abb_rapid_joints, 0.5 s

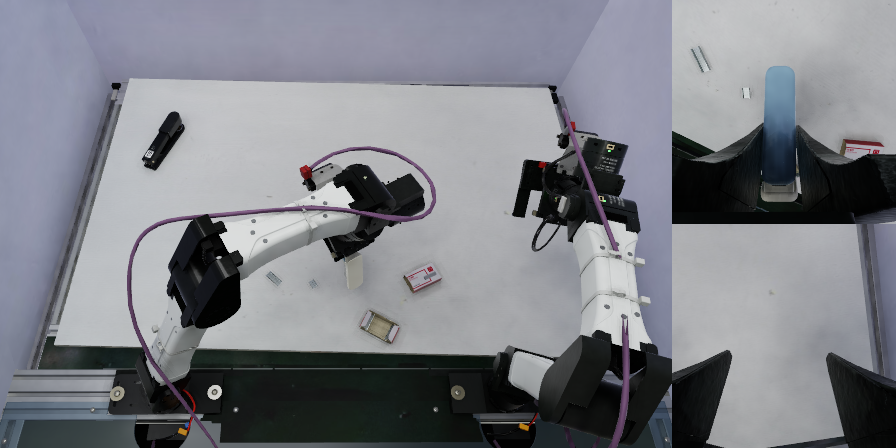R joints -16 68 58 -37 -4 -4, 301 -386 178, 67 -13 -73, -19 -98 0, 94. L joints -60 119 111 -82 -30 -90, 248 -6 127, 43 27 -86, 51 -86 -1, 28. Camera -175 12 948, 49 -1 -87, 0 -100 1
T_ROB_R: MoveAbsJ [-16.5,67.8,57.7,-37.2,-4.4,-3.6], vmax, fine, tool0;
T_ROB_R: g_MoveTo 94.4;
T_ROB_L: MoveAbsJ [-60.3,118.8,111.1,-82.3,-29.6,-90.2], vmax, fine, tool0;
T_ROB_L: g_MoveTo 28.4;

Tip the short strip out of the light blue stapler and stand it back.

T_ROB_L: MoveAbsJ [-60.3,118.3,112.3,-83.6,-30.2,-90.1], vmax, fine, tool0;
T_ROB_L: g_MoveTo 0.0;
